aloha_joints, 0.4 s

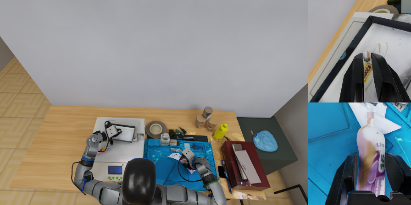R joints 3 -68 -7 -26 37 59 43, 213 -242 42, 32 33 -89, 65 -76 -4, 33. L joints -35 66 1 -10 -24 35 -59, 343 156 187, 59 -67 -46, -81 -46 -37, 10. Camera -118 -22 1035, 63 -2 -78, 0 -100 3
[-0.610, 1.147, 0.011, -0.181, -0.423, 0.604, -1.023, 0.12, 0.050, -1.191, -0.115, -0.454, 0.650, 1.035, 0.752, 0.41]

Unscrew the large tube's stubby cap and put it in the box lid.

[-0.595, 1.151, 0.022, -0.183, -0.416, 0.614, -1.016, 0.00, 0.045, -1.195, -0.121, -0.439, 0.651, 1.032, 0.759, 0.00]
